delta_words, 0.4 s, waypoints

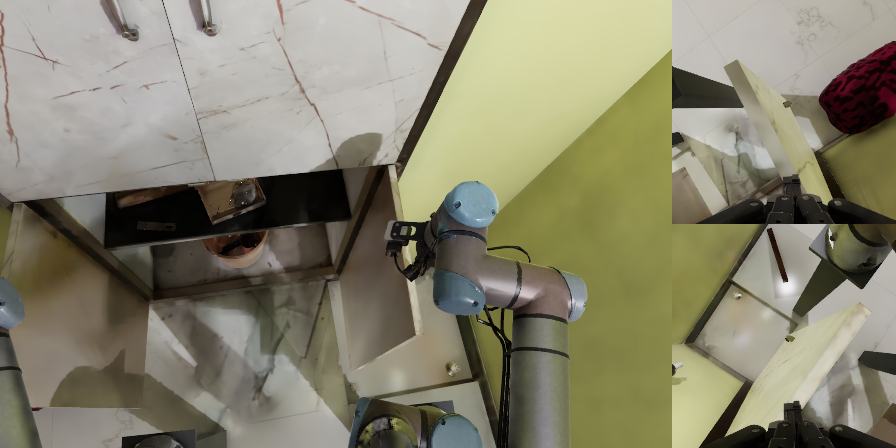R 270 938 274, -2 100 -5, -73 -5 -68, 0. L -559 939 136, 6 100 -1, -91 6 40, 0. Camera 1999, 10 93 36, 99 -10 0

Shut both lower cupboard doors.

R right 16 down 5 near 3 tipnear 1 ccw 1 tipleft 1 L left 16 down 3 near 7 tipright 1 open 1
